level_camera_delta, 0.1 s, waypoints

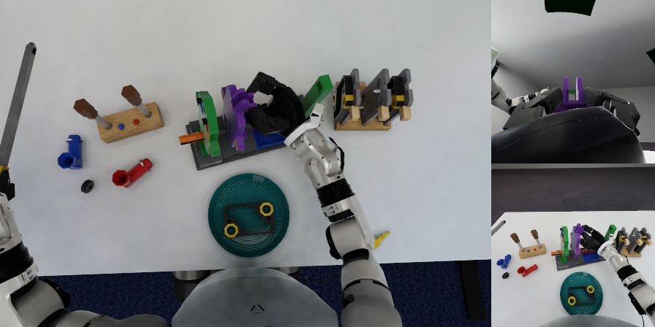R 12 505 212, -74 -66 -15, -20 1 98, 26, tips -12 65 124, -13 100 122, -48 41 56. L -438 546 86, 3 80 60, -100 -1 6, 17, tips 7 65 122, 9 89 129, 47 35 55. Camera 692, 1 98 20, 100 -1 0

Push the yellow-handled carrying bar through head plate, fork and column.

R501500501499500500476t500500500i500500500 L508493503509510512483i500500500
